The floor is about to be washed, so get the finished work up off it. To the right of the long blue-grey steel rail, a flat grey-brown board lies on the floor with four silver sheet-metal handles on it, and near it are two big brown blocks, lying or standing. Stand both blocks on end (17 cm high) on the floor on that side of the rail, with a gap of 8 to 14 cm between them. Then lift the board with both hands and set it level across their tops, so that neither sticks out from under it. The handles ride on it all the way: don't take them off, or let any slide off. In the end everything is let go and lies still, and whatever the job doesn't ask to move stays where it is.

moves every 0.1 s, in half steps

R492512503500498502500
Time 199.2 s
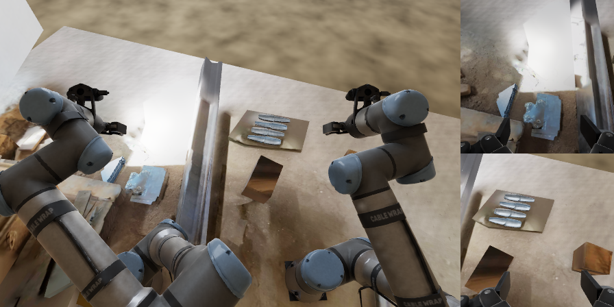C555 R594660387500587550600500501087 L407662384499588548600499504088

R471548510496492506500
R438600517491484511500
R404660519487474517500
R375718510482464525500
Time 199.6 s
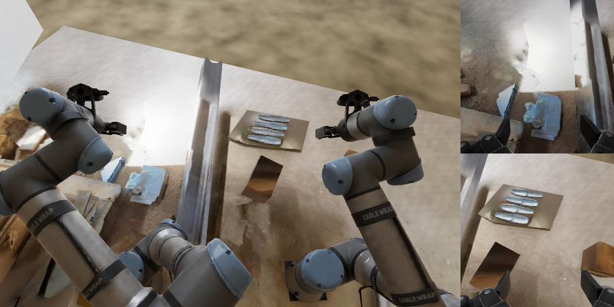C555 R587670389494588547600504507087 L407662384499588548600499504088

R395684504486470521500
R385712483484466525500
R381728459482462527500
R405684458484470523500
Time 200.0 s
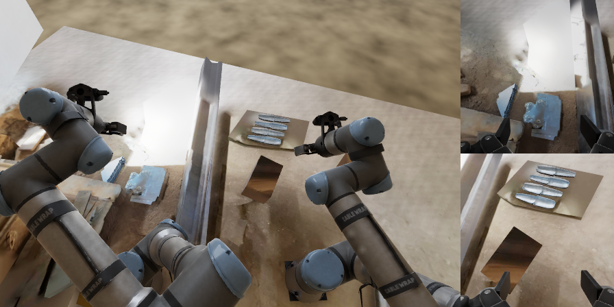C555 R573695388478589539597515520087 L407662384499588548600499504088

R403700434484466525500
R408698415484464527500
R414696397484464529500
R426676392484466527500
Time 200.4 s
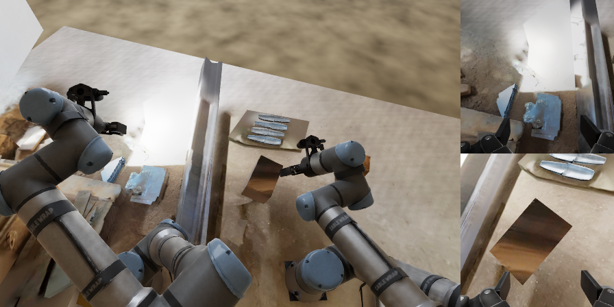C555 R562719379464589529591527532087 L407662384499588548600499504088

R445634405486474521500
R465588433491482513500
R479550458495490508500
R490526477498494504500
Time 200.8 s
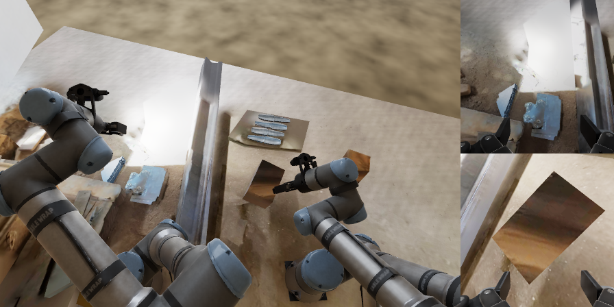C555 R557732370455587521586535539087 L407662384499588548600499504088

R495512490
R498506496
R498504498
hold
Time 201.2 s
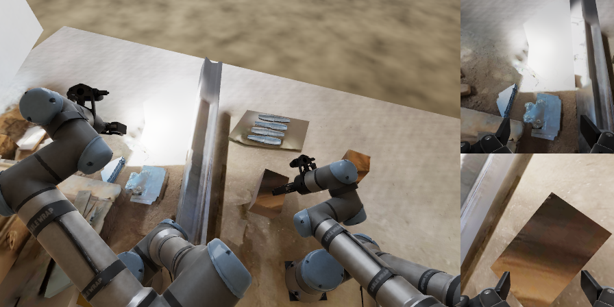C555 R556733369455587521585535539087 L407662384499588548600499504088

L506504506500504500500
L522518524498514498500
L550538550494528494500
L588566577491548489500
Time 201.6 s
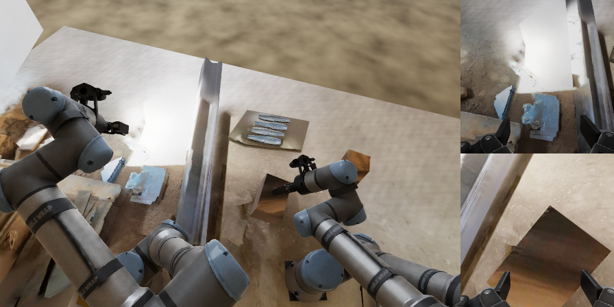C555 R556733369455587521585535539087 L410664387502588548600498499088

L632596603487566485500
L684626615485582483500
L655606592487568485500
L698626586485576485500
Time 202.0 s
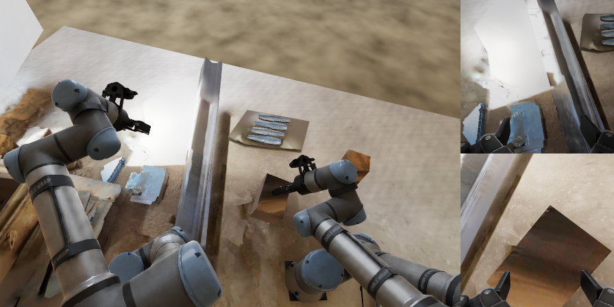C555 R556733369455587520585535539087 L427676399521590539595491470088

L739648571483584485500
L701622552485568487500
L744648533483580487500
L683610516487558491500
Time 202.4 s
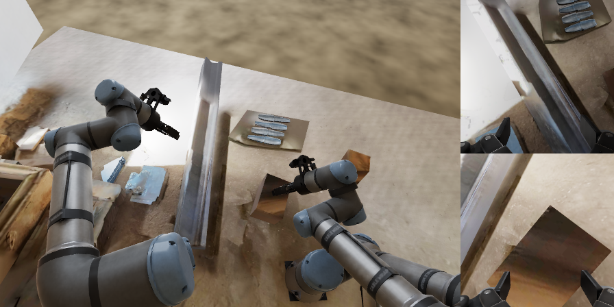C555 R556733369455587520585535539087 L453692407536590525581483444088

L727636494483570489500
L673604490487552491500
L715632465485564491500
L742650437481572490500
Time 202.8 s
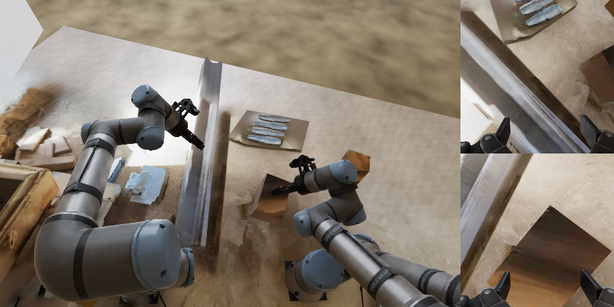C555 R556733369455587520585535539087 L477706406544589509563476426088

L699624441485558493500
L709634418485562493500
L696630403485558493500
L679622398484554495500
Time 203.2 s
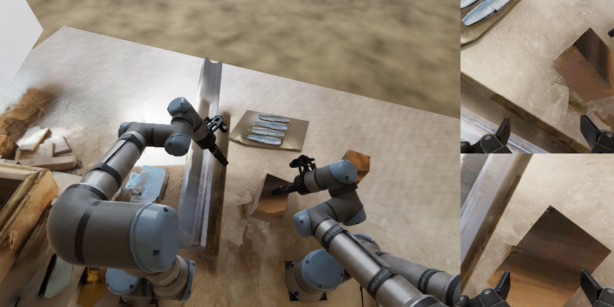C555 R556733369455587520585535539087 L502722397547588491541469414088

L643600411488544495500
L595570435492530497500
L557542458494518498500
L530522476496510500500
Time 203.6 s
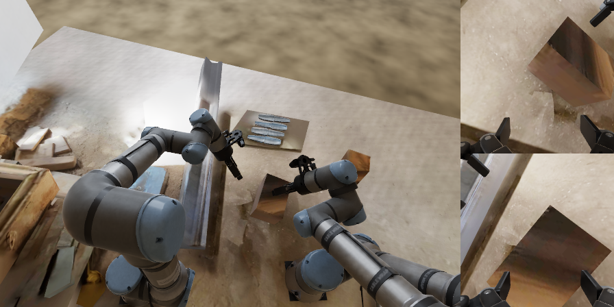C555 R556733369455587520585535539087 L516732388546587480528465411088

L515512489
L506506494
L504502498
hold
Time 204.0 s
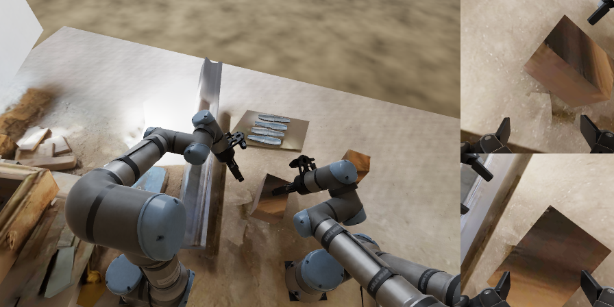C555 R556733369455587520585535539087 L517733387545587479527464411088

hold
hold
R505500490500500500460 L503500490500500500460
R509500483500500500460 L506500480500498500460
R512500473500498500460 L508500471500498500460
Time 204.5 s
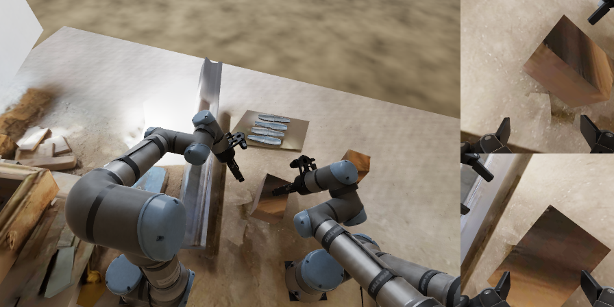C555 R557733369455587521585535539080 L517733386545587479527464411083

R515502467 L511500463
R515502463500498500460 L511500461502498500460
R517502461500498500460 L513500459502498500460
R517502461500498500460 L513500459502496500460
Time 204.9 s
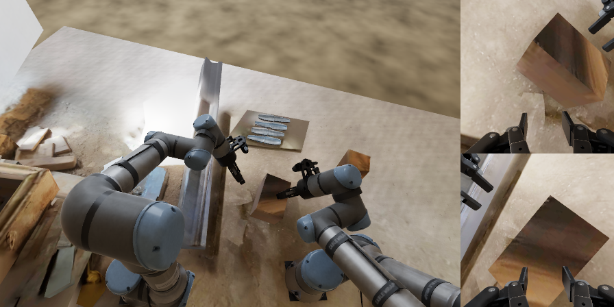C555 R558733364454587520585535540041 L518733382545587479528464411045

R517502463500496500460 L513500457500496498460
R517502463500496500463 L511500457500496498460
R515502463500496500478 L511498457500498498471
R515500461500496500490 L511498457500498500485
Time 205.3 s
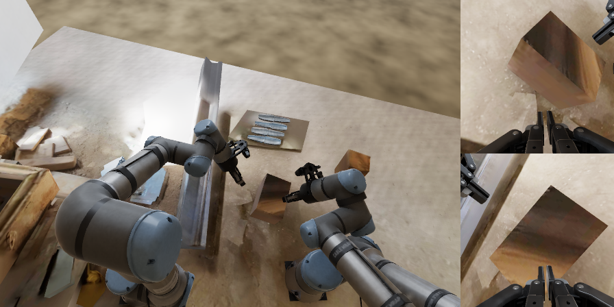C555 R560733360454587520584535541004 L520733377546587480529464411006

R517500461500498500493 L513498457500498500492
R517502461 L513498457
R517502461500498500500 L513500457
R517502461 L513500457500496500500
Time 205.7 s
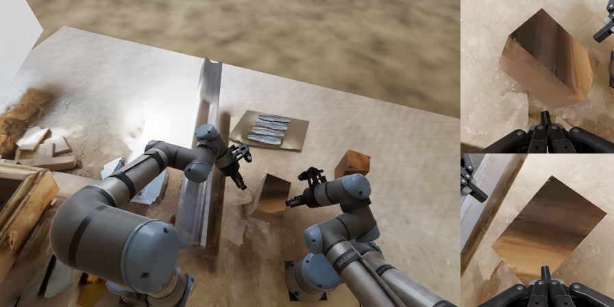C555 R562733356454587520584535542000 L521733372546587480529464411001

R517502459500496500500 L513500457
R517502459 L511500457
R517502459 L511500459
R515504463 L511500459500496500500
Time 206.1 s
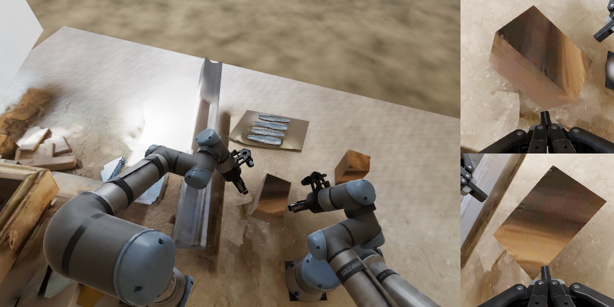C555 R564733351454587519583535543000 L523733367546587481531464412001

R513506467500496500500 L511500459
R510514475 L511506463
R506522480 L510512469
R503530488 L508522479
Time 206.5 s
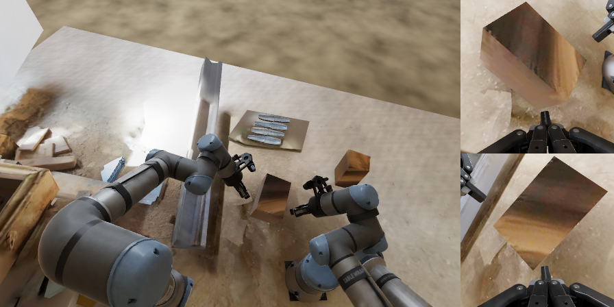C555 R566734348453587518583535544000 L524734363546587481532464412001

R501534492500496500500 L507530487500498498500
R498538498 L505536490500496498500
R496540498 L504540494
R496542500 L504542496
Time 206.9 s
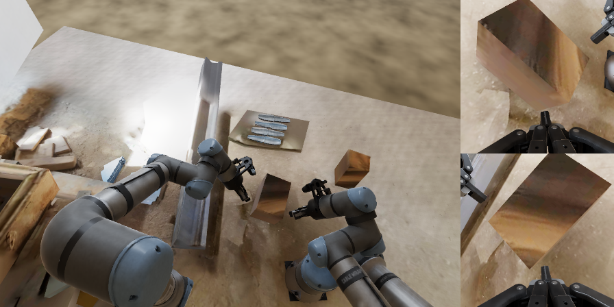C555 R566738347453586518582535545000 L525738361547586482532464412001

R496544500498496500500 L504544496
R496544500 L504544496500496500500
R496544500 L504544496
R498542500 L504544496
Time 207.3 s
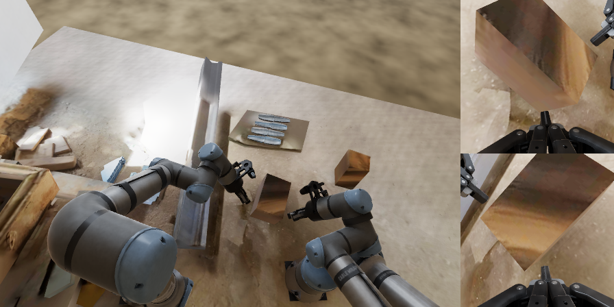C555 R565743347453587517582535546000 L525743361547586483533464413001

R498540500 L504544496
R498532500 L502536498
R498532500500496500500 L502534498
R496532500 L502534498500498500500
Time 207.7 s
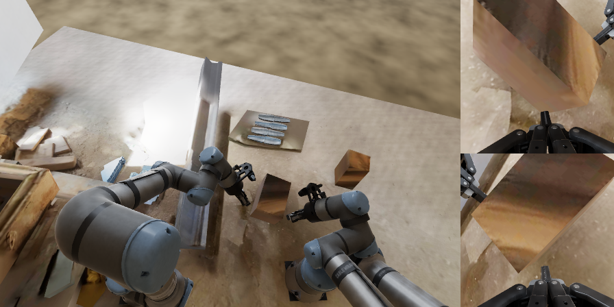C555 R565747348453587517581535546000 L526747361547586483534464413001

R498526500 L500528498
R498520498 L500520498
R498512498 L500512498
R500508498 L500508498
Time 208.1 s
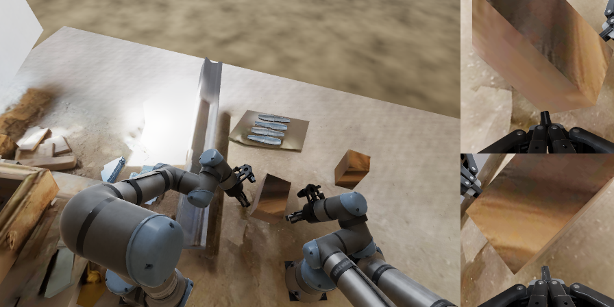C555 R565750348453587516581535547000 L526750361547586483535464413001

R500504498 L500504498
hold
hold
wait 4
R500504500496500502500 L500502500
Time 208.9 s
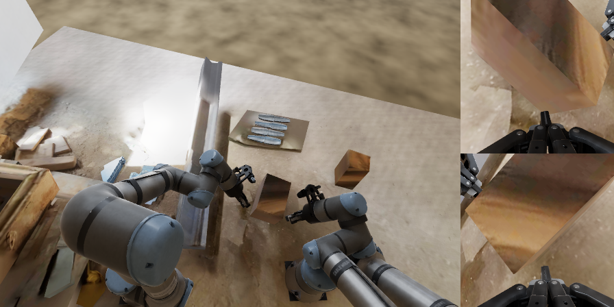C555 R565750347453587516581535547000 L526750361547586483535464413001

R498506500490500503500 L500504500
R498506500486500505500 L500504500
R498502502488500505500 L500504500
R498502504486500505500 L500506500
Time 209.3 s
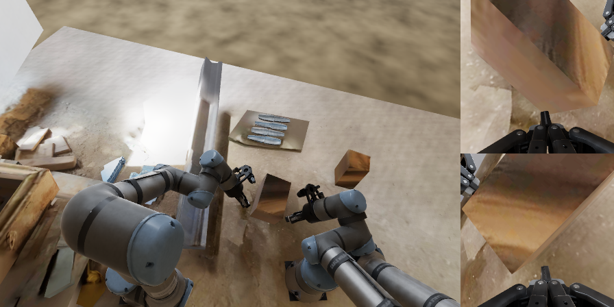C555 R565751347451587512580539545000 L526751361547586483535464413001

R496502504486500505500 L502506498
R496504504483500507500 L502506498
R498504502486500505500 L502504498
R498504502486500505500 L502504500
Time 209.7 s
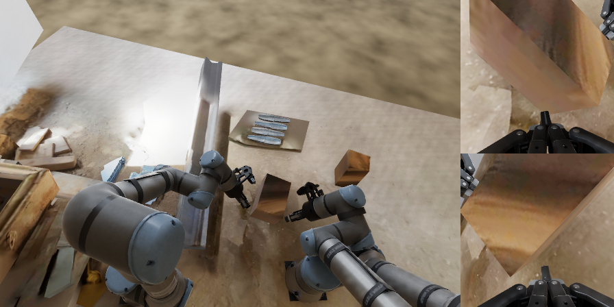C555 R564752347450586506579544543000 L526751361547586483535464413001

R498504502486500505500 L500506500
R498504504483500507500 L500506500
R498504504486500505500 L500506500
R498502504490500505500
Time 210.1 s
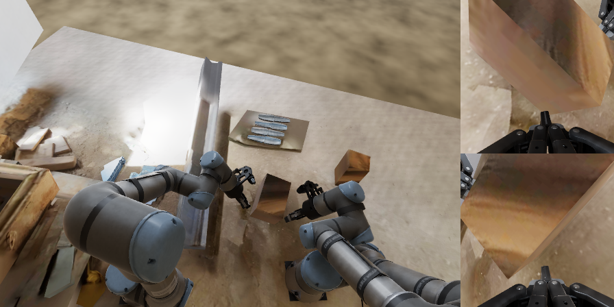C555 R564753347448585500578548540000 L526752361547586483535464413001

R498500504494500504500
hold
hold
hold
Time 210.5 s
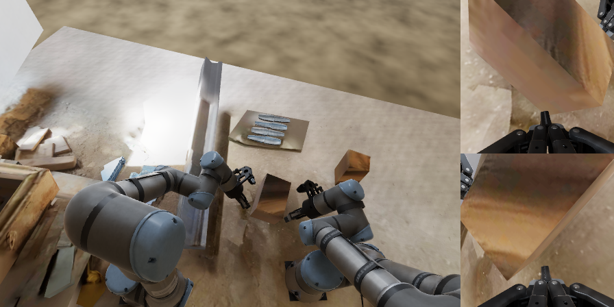C555 R564753347447585498578550539000 L526752361547586483535464413001

hold
hold
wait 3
R502486498 L498484500
R504470498 L498470500500498502500
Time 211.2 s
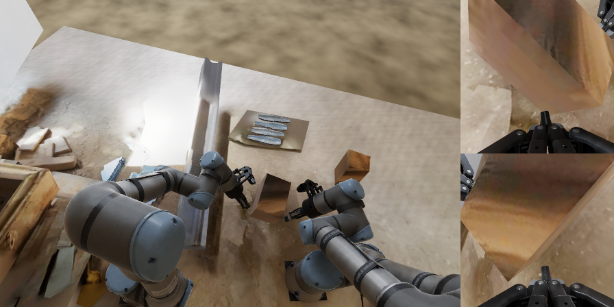C555 R564752347446584498578550539000 L526752360547586483535464413001

R506456498 L496454502
R508446499 L496444504
R508440501 L494440504
R510438501 L494436504
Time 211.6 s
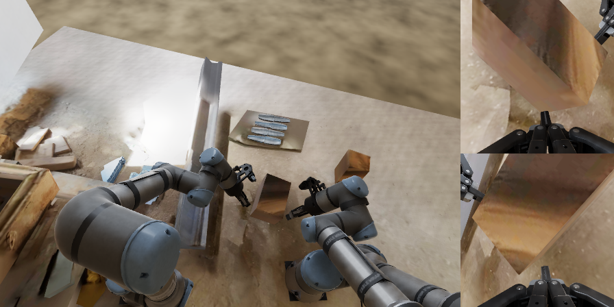C555 R565746347447585498578550539000 L526746360547587483536464414001

R508438499502500498500 L494436504
R508438499 L494436504
R508448499 L494450504
R506456498 L496462504
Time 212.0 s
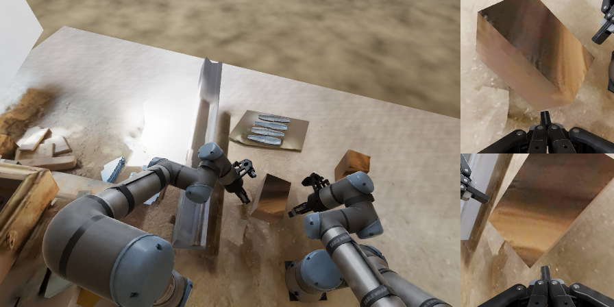C555 R566739347447585499578549539000 L525739361547587483536464414001

R504482500 L498488502
R502506500 L500508502
R500520502 L502520502
R498532502 L502532500
